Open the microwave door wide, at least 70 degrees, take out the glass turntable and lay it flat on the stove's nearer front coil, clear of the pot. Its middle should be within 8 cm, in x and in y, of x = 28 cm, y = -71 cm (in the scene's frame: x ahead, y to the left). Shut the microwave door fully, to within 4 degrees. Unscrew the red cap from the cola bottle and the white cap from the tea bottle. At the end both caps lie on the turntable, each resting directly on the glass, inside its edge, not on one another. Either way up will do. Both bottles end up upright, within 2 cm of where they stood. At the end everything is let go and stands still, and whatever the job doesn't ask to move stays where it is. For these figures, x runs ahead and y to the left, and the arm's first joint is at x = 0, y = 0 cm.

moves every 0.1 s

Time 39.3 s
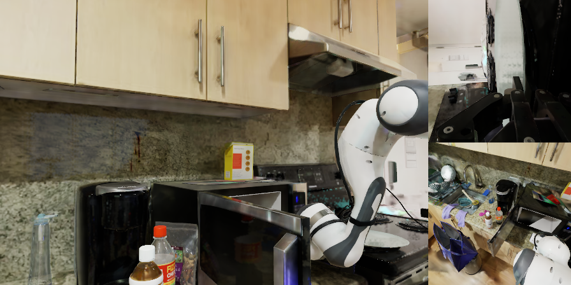C497 R620579497579516559487599491009e608481385

R498507502
R498505502
R498505502
R499505502
R499505502
R499505503
R499505503
R499505503
R499504503
R499505503
R499504503
R499504503
R499504503
R499502503496500504514
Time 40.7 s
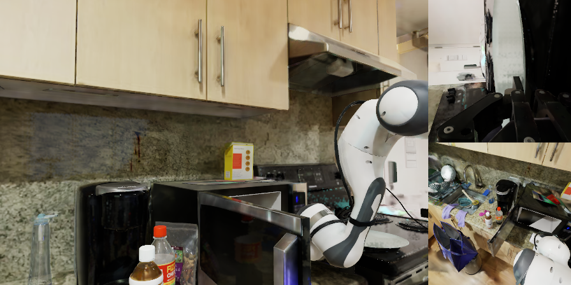C497 R620580496579517559486599490009e608480385

R500500503493500509500
R501496503489500514511
R502499502486500519500
R502499500486499519506
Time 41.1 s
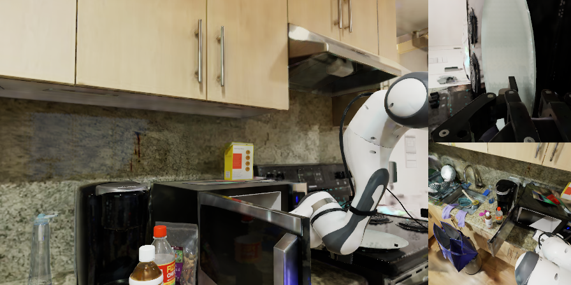C497 R620579498577530556477596482020e611477384

R502495498487499518508
R496494492490499514509
R490494487493499510500
R482497480496499506500
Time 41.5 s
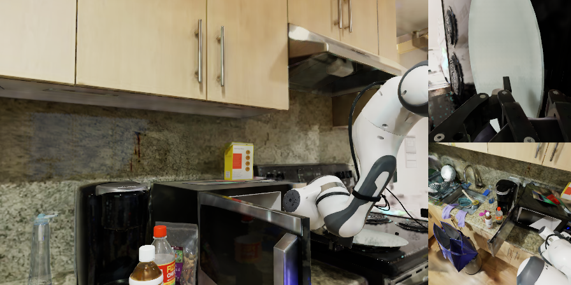C497 R620576499571547552462588472032e617472381

R476499475497499504500
R472497472498499503500
R472492470498500503500
R473483469497500504500
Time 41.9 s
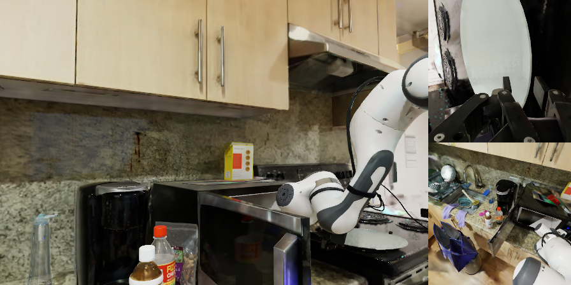C497 R611575494568551552458586470032e616470377

R475479467495501505500
R479475468493501507500
R482472469492501508500
R487474473492501508500
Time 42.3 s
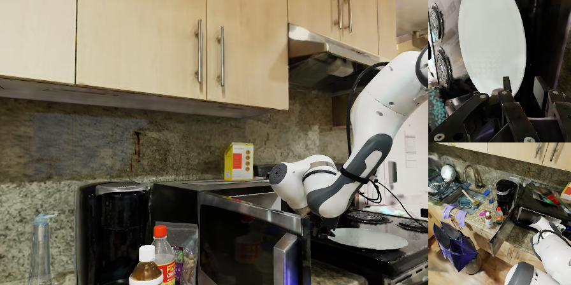C497 R602565488564559549452581465032e617465370

R490478476492501508500
R495487480494500507500
R498495484495500505500
R500504487496500504500
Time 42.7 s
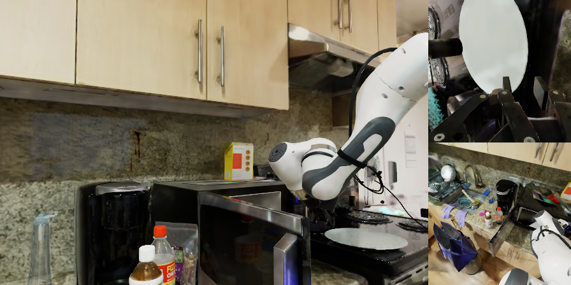C497 R600557485561565546448576462032e618461364

R501510490497500503500
R501513491498500502500
R501513492
R500513493
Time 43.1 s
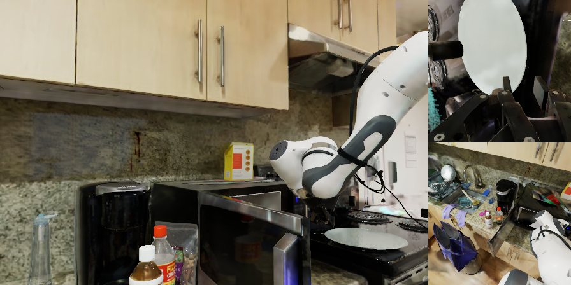C497 R600556484561565545448576461032e619461364

R500512493
R500511494
R500511494
R500511494
R501511494
R501511494
R500510494
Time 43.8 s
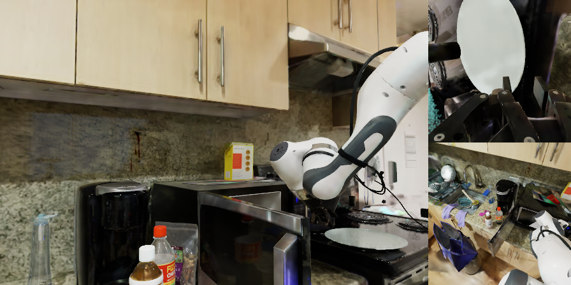C497 R600557484561566545448575460032e619461364

R500509495
R500508495
R500508496
R500507496
R500507496
R500507496
R500507496
R500507496
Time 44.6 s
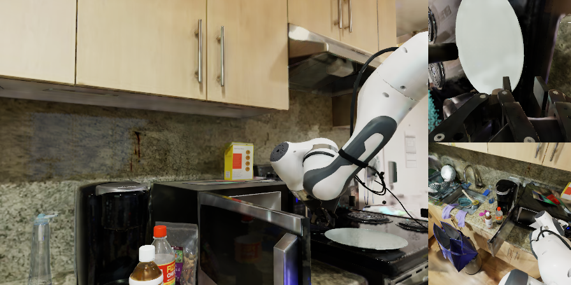C497 R600558483560566545448575460032e619461364

R500506496
R500504497
R500502498
hold
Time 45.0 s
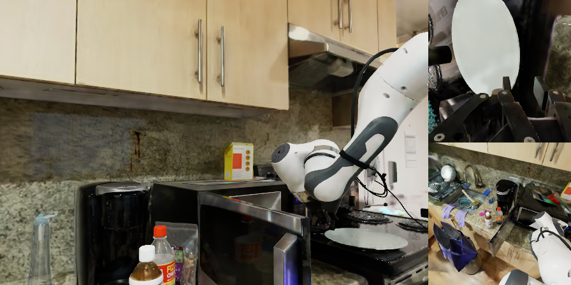C497 R600560483559567544447574459032e619461364

hold
hold
hold
hold
